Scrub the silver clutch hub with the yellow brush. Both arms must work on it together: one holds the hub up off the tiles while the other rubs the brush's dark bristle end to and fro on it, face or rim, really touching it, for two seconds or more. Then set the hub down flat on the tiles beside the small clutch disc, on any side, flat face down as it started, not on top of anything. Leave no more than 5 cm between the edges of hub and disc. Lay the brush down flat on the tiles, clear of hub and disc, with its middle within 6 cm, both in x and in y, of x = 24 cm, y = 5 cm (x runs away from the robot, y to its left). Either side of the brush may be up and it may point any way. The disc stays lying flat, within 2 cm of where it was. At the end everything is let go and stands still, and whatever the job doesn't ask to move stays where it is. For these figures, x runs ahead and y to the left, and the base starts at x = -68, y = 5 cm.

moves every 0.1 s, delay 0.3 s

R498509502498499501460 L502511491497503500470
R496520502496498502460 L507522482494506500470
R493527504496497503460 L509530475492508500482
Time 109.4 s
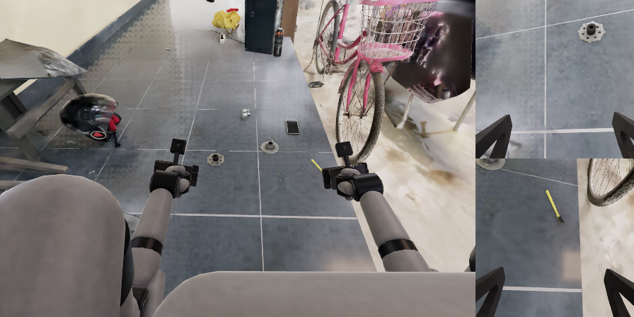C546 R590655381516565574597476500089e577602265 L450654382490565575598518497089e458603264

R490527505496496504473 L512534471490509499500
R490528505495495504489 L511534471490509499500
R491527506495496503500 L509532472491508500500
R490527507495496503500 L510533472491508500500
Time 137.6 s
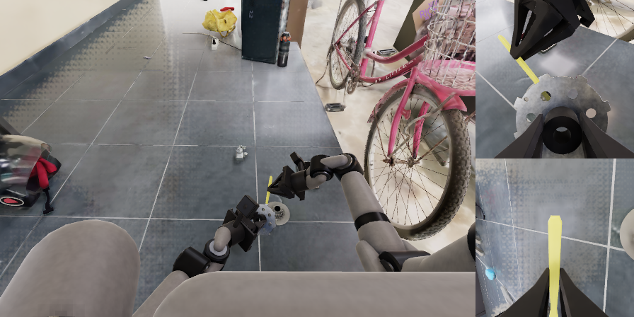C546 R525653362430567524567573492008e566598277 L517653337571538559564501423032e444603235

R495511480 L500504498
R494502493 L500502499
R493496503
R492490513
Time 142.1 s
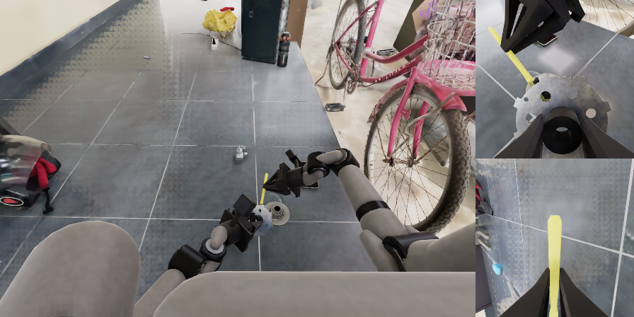C546 R522652366426564520564576496008e570593283 L513653337569545557565499424032e442602236

R530513485506487489492 L495513530490494512490
R527511485507486491492 L496515529490494512490
R528510486507486491492 L496515529490494512490
R529509487507486490492 L497514529490495512490
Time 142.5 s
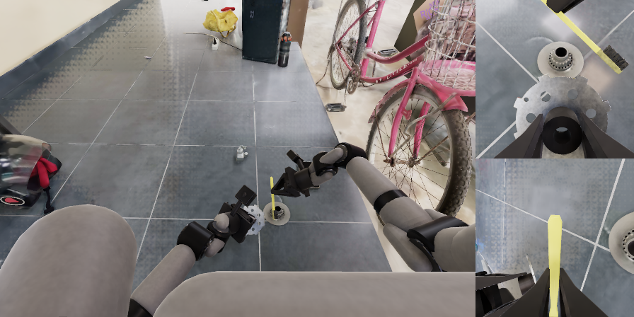C546 R528655360429570510570570515008e579587285 L510662343556566551570496429032e445603246

R528509487507485490492 L497515529489495512490
R526508487508485491492 L496515530490494512490
R527508487508486491492 L497519528491495511490
R527508487507486491492 L499522524491496510490
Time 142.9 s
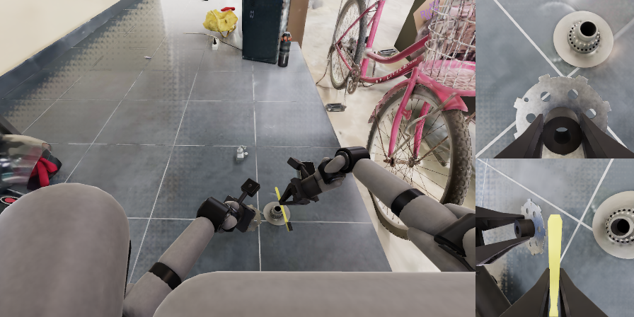C546 R534659352434575501571561535008e587582283 L508672351539583540576496435032e454603260

R521506493505491494492 L500513516495497506490
R519504495505492494492 L500511511498498503490
R519505493506490493492 L499514509500498503490
R518505492505490494492 L497516506499498503490
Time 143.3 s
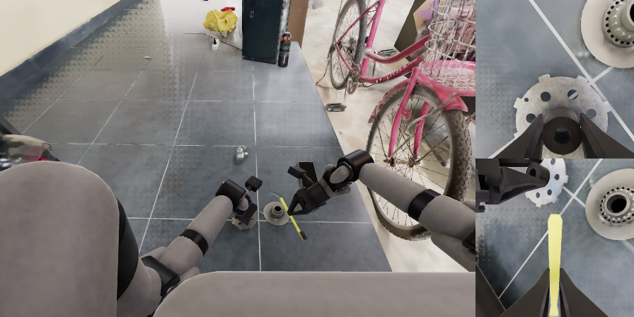C546 R540662345442581494567552553008e593578281 L507682358524593529580498440032e465600276

R519505494505492495492 L500508506
R518504496505492495492 L501500510
R516504495505492495492 L498502506
R514503497504494495492 L497502505
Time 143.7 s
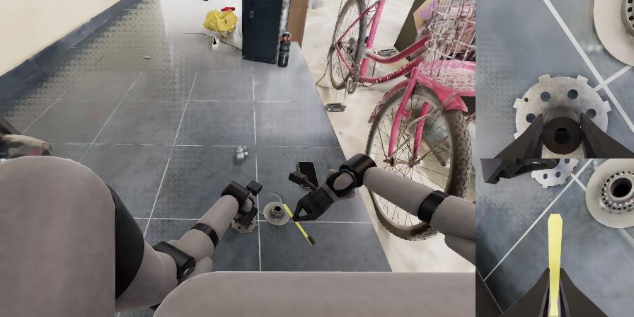C546 R544663341447584491563546563008e596575279 L507689358520595525581499441032e471597280

R512502499504496496492 L497503503
R511501500504496497492 L497502502
R512503499504495497492 L497502502
R514504498503495496492 L496502502
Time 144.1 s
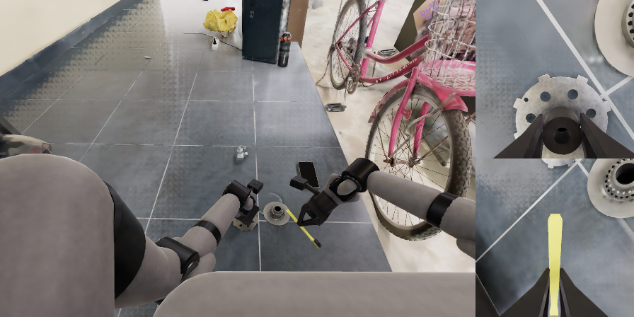C546 R547664338451587490558541570008e599573278 L508689360520594527581499441032e472597282

R512502499503496496492 L496502501
R509500502503498497492 L497502500501500500525
R508500504503499498492 L498501501501500500525
R508501504 L499501501500500500518
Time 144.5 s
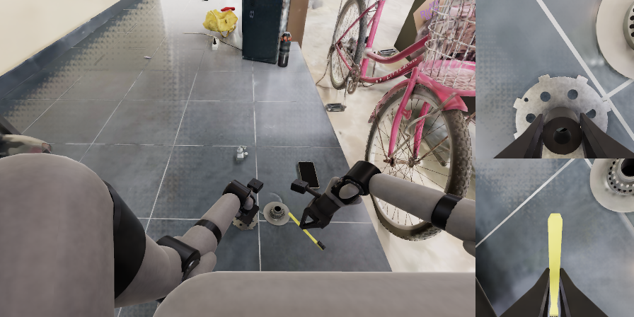C546 R549665336454588489555538574008e600572278 L508689361520594527581499441032e472596282

R508501504
R507501504
R507501503
R506500503
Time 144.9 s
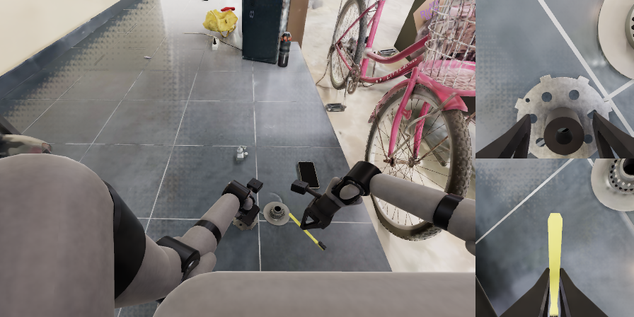C546 R549665336455588489555537575008e600572277 L508689361520594528581500442055e472596282

R504500502
R501500501
R501501501
hold
